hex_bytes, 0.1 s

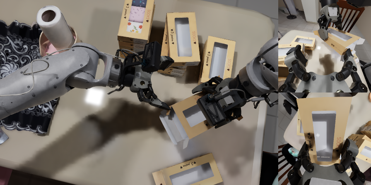R 182 676 126, -50 82 -26, -46 0 89, 108. L 91 649 183, 96 23 -14, -12 -13 -98, 120. Camera 884, 0 97 25, 100 0 0

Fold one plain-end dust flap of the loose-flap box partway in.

8008008008008008002557FD7FF82180080080000E
